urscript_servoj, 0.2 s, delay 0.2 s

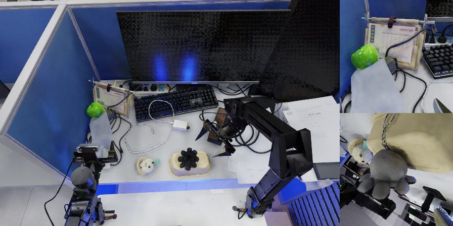R joints 10 94 67 -77 -51 31, 216 -134 134, -31 74 -60, -60 -64 -49, 87. L joints -8 2 0 -3 -7 1, 249 290 137, 99 -3 -13, -3 -100 -1, 87. Camera -127 13 889, 56 -1 -83, -5 -100 -2
servoj([0.1774, 1.6362, 1.1641, -1.3520, -0.8965, 0.5377]) # right
rq_move(0) # right
servoj([-0.1315, 0.0418, -0.0001, -0.0453, -0.1136, 0.0170]) # left
rq_move(0) # left

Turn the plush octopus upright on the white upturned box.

servoj([0.1822, 1.7117, 1.1741, -1.4241, -0.9738, 0.4797]) # right
